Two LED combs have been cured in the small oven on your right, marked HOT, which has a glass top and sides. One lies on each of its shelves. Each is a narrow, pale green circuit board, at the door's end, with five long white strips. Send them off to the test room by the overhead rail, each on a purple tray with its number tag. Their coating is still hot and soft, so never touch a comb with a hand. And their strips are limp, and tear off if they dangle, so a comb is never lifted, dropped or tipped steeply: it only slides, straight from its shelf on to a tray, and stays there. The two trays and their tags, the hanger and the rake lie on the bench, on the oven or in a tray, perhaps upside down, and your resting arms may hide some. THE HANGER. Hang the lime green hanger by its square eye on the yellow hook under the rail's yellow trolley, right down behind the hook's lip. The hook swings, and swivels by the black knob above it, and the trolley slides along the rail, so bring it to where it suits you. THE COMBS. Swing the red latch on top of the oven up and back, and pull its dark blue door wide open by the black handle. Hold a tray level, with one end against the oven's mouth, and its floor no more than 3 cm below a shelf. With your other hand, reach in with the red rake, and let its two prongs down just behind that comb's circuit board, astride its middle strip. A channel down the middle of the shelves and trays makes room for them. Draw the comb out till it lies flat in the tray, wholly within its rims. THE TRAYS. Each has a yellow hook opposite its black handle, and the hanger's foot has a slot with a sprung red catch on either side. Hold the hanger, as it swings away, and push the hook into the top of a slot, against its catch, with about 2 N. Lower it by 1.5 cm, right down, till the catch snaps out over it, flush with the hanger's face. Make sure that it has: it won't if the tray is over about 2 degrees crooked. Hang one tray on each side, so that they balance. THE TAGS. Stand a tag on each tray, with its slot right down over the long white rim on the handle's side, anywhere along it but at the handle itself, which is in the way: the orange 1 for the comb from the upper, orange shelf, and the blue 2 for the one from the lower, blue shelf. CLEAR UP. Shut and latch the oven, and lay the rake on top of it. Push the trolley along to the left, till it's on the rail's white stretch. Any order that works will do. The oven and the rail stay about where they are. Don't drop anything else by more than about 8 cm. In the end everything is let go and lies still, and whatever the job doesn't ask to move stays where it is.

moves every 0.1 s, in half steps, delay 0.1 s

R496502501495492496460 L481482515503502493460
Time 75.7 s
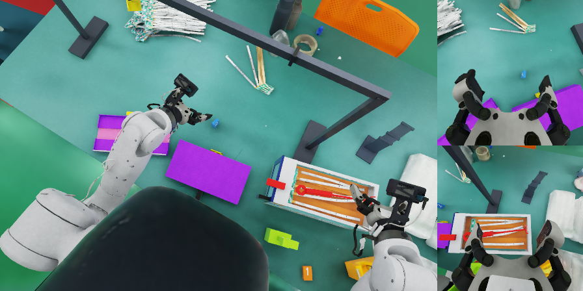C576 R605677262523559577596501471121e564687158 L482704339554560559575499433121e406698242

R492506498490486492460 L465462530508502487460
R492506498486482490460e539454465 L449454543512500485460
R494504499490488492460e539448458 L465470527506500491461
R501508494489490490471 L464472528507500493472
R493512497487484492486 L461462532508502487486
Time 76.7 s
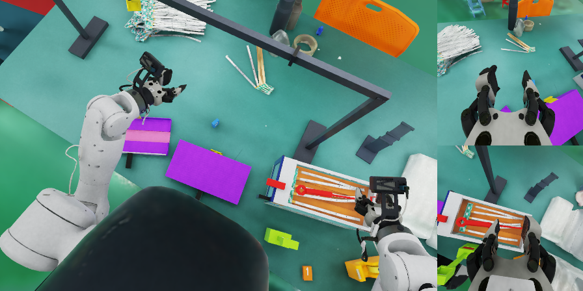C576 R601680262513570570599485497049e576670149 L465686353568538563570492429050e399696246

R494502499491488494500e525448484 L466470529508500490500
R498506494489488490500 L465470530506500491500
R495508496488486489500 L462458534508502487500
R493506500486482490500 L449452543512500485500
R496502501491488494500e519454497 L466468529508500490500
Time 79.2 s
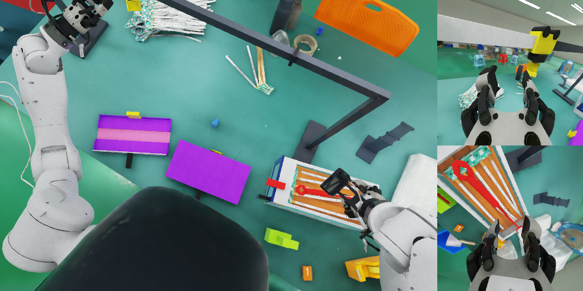C576 R592687260507593537566469568049e590650162 L424639393577476559557484419050e386678280

R487508499484476487500e514460522 L552472533e510480529
R494502499489482490500 L543482518e498484516
R497500499488482489500 L542496492
R492506498483476485500 L552500473
R488504500483474485500 L569504462
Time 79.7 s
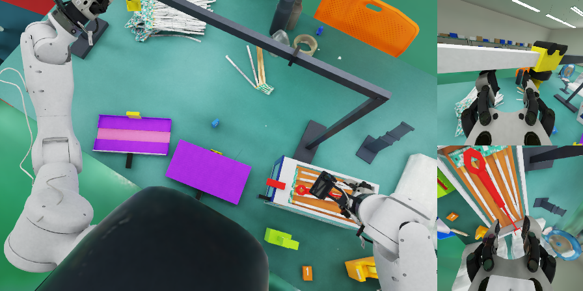C576 R589690260510596525548473583049e592643167 L436635395577476559557484419050e387676283

R491502501484476487500 L568504461
R496500501488482489500 L557502467e503518479
R494502502488482489500 L557502467e504516481
R493504500487480487500 L562502464
R493502500488482489500 L559502466
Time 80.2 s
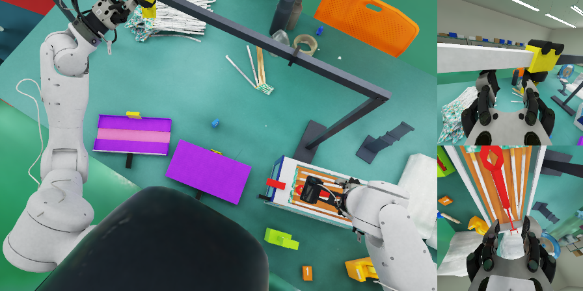C576 R587691259516597515530480593049e593634173 L450635387577476560558484420049e390682278

R493502500488482489500 L559502466
R491504501485478488500 L562502464
R491504501488480489500 L558502465
R501496502495490492500 L559502466
R504494499 L564500466
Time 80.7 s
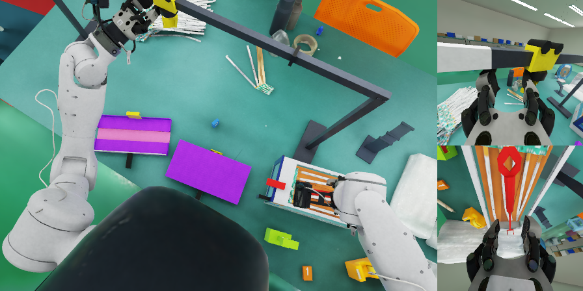C576 R584692259522597509515488598049e593624178 L462635380577476560558484420049e395686275

L559500466
Re495472503 L555500467
Re495466503 L553500468
R506496501 L525502469
R501498502 L489504476
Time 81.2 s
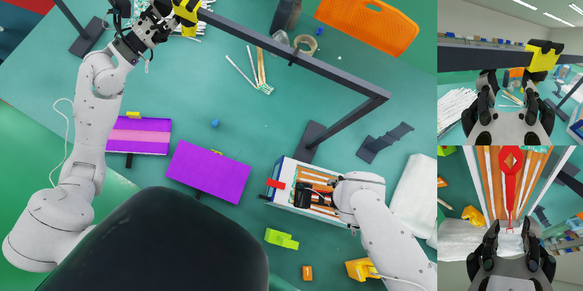C576 R585692259523597509514488598049e593619179 L474635373577476559557485419049e398689271

L471512478
Re493462504 L473516477
Re492458505 L479516478
R504496499 L484512482
L486510485
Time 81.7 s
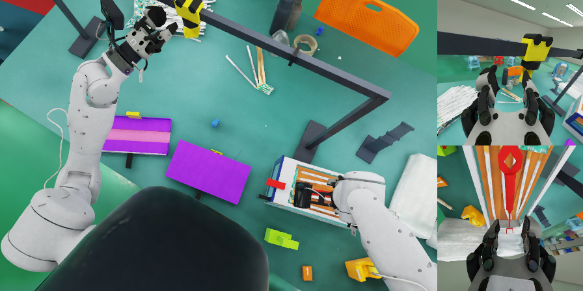C576 R585692259523597509514488598049e592615180 L468638368577476559557485419049e395690266

L490508488
Re491470504 L491508489
Re492466505 L492506491
R504496499 L492506491
L492506491
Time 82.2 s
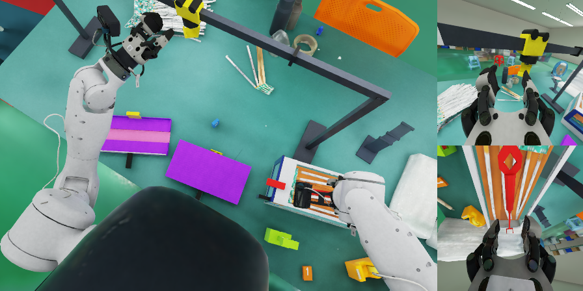C576 R585692259523597509514488598049e591612180 L466640365577476559557485419049e393691262

L493504493
L498502497
Re495484503 L499500498
Re495486503
hold
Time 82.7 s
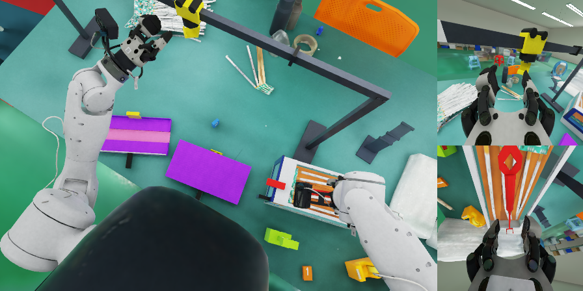C576 R585692259523597509514488598049e590611181 L465640364577476559557485419049e393691260

hold
hold
R504520502494502502500 L507512481486508500500
R507540503488504503500 L513524465472516501500
R504544499487504502500 L514530460468520502500
R499538498487502502500 L513530458468520502500
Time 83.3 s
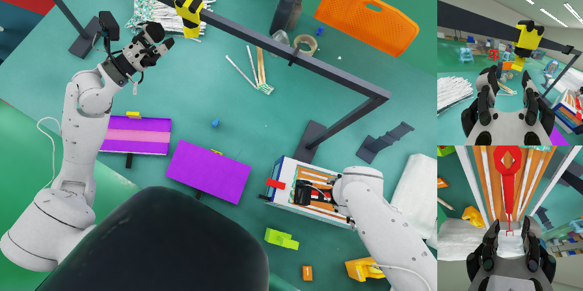C576 R586697260522598503516494598049e590610185 L468644359583485554548471417049e390691259

R499534498489502502500 L513530458468520502500
R499532498489502502500 L513528458468520502500
R498520497494500502460e491484523 L514530460468520502500
R499508498498500501460e490478514 L514530460468520502500
R504498499499500498464 L514530460468520502500
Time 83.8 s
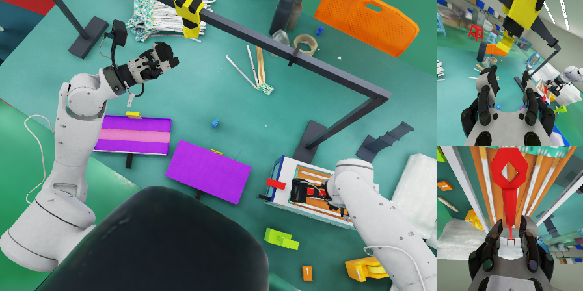C576 R585703260520598497517500598017e589610191 L471652348592499540533446422049e385688258

R502498499499500498483 L513530458468520502500
R500500500500500500483 L515532457466520503500
R500500500500500500483 L514532460466520503500
Re490480507 L514530460465520501500
Re488476508 L514532460465520501500
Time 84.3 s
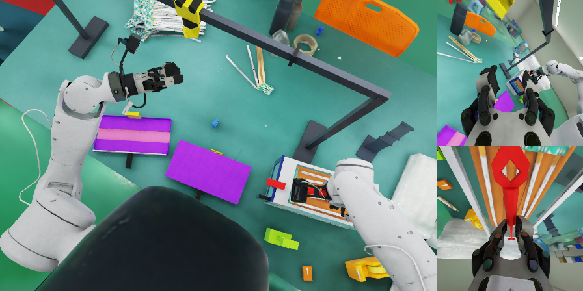C576 R585703260520598497518500598018e588608192 L475659337597509521520424438049e383687259

L515532457468520502500
L516530459468522502500
R495470503510496501490 L513526465471518502500e503500508
R492440505521494499490e496468450 L510522472475514502500
R491426508525494498490e496466438 L510518472478514500500
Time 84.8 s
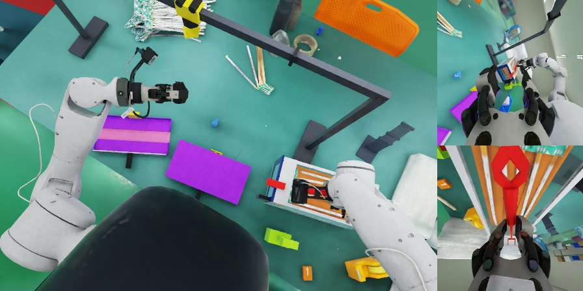C576 R585698260521598503515494599018e588605189 L478666327599513501513410458049e382686261

R473444520528492503490 L511524466474516500500
R453464533532488508490 L514526462469518501500
R460484523520490509490 L510518475478512500500e483486511
R457492526520490509490 L511518476481512500500e480482513
R446492535525488510490 L510528467473518503500
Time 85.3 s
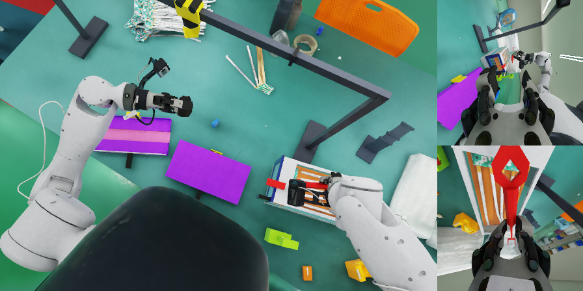C576 R577689267517595526508472596018e588605178 L481670319598511486507403476049e382685262

R451496524520488509490e502502489 L509522473478514503500
R453498526520488509490 L508518476479512501500
R444494534525486510490 L510522467474516500500e491486515
R453498523518490510490 L510520475479512501500e485482517
R451498524518488510490 L503512491492506503500
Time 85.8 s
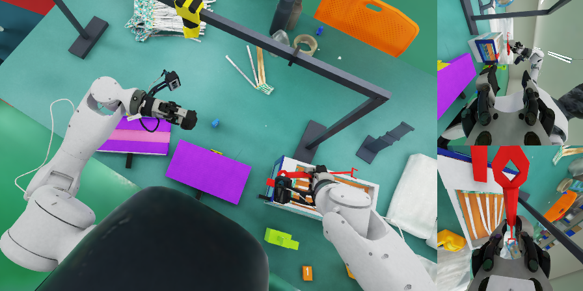C576 R565687275507589546502454589017e590608176 L484675311596507471506400496049e380683264

R442494535527486511490
R451498524520488509490
R452500522518488510490 Le483482511
R441494534525484510490 Le479478511
R450500523517488508490e507524507 L500506500
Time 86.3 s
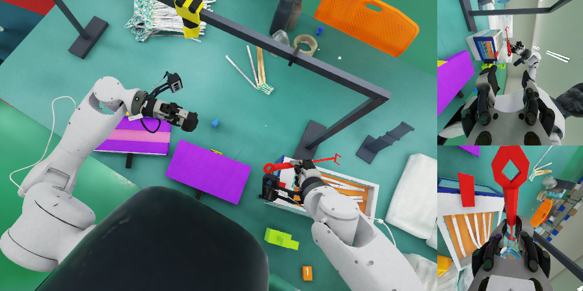C576 R553684284495576565497435576017e591613176 L484675311595507470506400497049e378681266

R448502522518488510490e507528510
R439496535527484511490
R449502521517486508490
R448502522517486508490 Le482482509
R435494533525484510490 Le482480509
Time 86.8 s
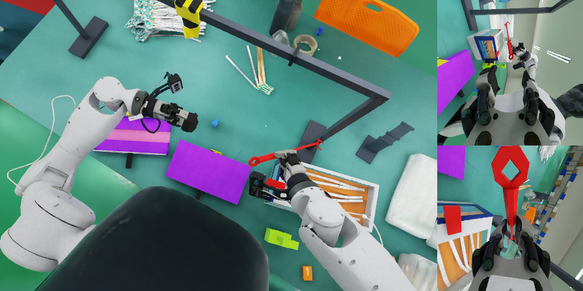C576 R542682291484561577495421561017e592618179 L484675311595506471506400497049e377680267

R448502522517486508490 L497504499
R448504522517486508490e501524528
R439496535525484510490e501532538
R448504522517486508490
R447504521517484508490
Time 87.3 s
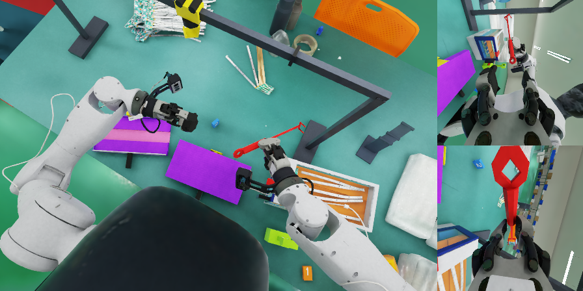C576 R530681299472544586496411544017e592624187 L484676311595507470506400497049e375678268

R437494532525482510490 Le489486505
R446502523519486507490 Le487486506
R443504523518486505490
R435496533524482508490
R445502522519484507490
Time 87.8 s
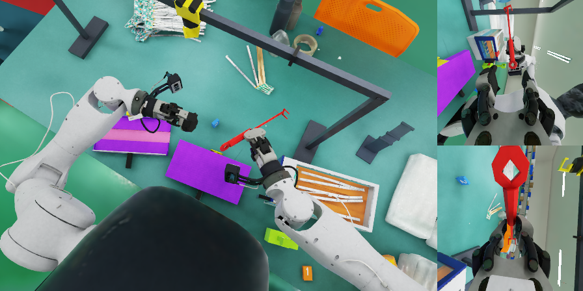C576 R518678307460522589499403523017e591630197 L484676311595507470507400497049e374676269

R448506519518486505490e487538539
R446500523520484506490e484540541
R445500522519484507490
R462504511509490503490
R467504507508490502490
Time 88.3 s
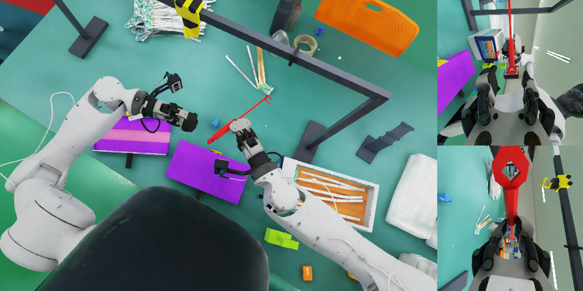C576 R509677313453507588503400509017e587638206 L484676311595507470506400497049e374676269

R468498509511490502490 Le493490504
R468500509511490502490 Le492490505
R468500506508490502490
R472502504506492501490
R475500502506492501490
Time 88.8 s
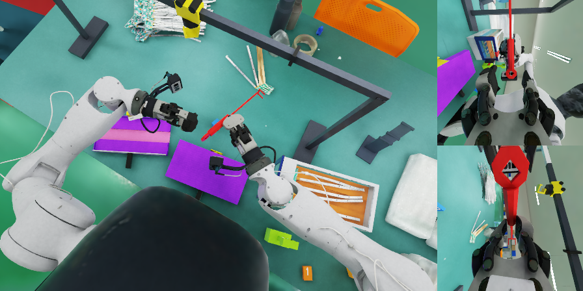C576 R505676316450498586506400501017e585641210 L484676311595507470507400497049e373675269

R477500501506492501490
R478500503507492500490
R477500501507492500490
R480502499504494499490
R483502497
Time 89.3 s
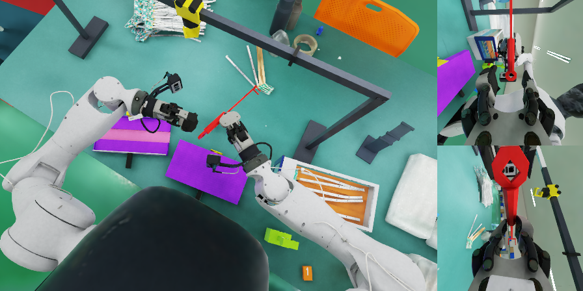C576 R502676317448493585507400497017e583643213 L484676311595507470506400497049e373675269

R487502494
R487500494
R487500494
R491500497
R495502496
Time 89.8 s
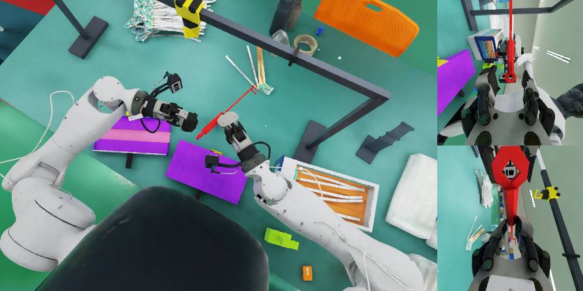C576 R501676317446493584507400497017e583643213 L484676311595507470506400497049e373675269

hold
hold
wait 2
L517502494
L530504488501502497500
L529502486
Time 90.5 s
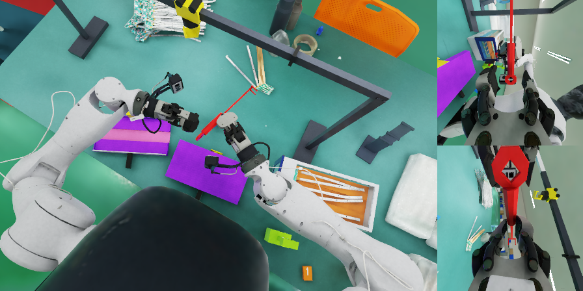C576 R500676317446493584507400497017e583643214 L486677310595507470506400497049e374675270

L525500491
L524500494
L521498491502500499500
L514498493
L511498495
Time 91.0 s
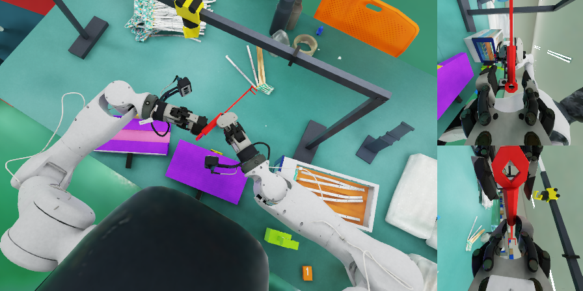C576 R500676317446493584507400496017e583643214 L491677308595506470505400496049e377677270

L514498496
L516498495
L516498495
L512498497
L508498497501500497460
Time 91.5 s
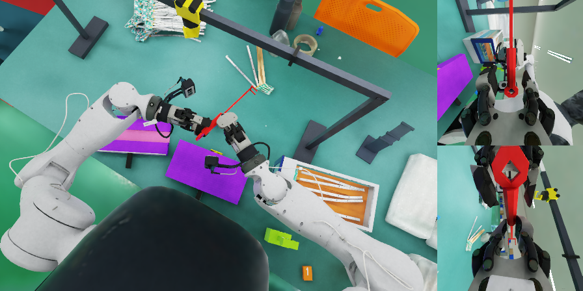C576 R500676317446493584507400496017e583643214 L494677308595506470505400496049e378678271

L503498498501500497460
L502500499500500500463
L500500500498500501479
L500500500498500501480
L500498500500500500480
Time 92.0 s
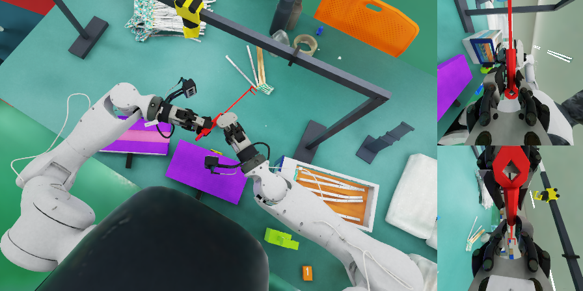C576 R500676317446493584507400497018e583643214 L494677307595506470505400496021e378679271

hold
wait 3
R501500502500500500530
R501500502500500500530
R501498502500500500524 L500502500500500500482
R500498500500500500506 L500502500500500500482
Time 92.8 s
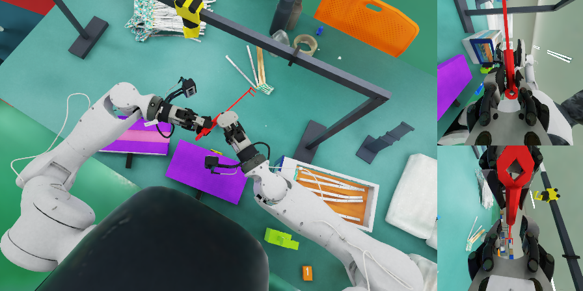C576 R500677317446494584507400497046e583643213 L494677308595506470505400496019e378678271

L502502499500500500482
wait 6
R517502475 L482508512507502503490
R534502449498500501500 L464514521510504505490
R546506439497500502500 L455518530514504507490
R532504458 L469512522510502505490
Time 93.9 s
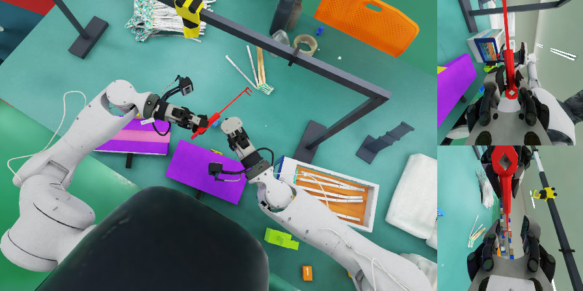C576 R505676309445494584508400498046e586641206 L489679310594510468507401490019e377677272

R533500459491500504535 L483518521512504507490
R537494447486500507535 L487528520517506508490
R550490441484500508523 L488532525521506510490
R536494460489500505505 L492522517514504507490
R537492462489502505500e513494429 L492520517514504507490
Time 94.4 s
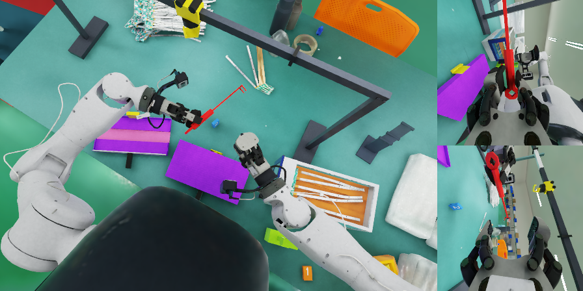C576 R514675298445500584512401508081e592638190 L486685315592520467512404476019e377674276

R538492449484498508500e511494411 L490528518518506510490e498478525
R550488441480500510500 L489530524521506510490e497474528
R539490460487502506500 L490522518513504508490
R536490460489502505500 L490522518512506507490
R540492448484500508500 L489528519518508510490
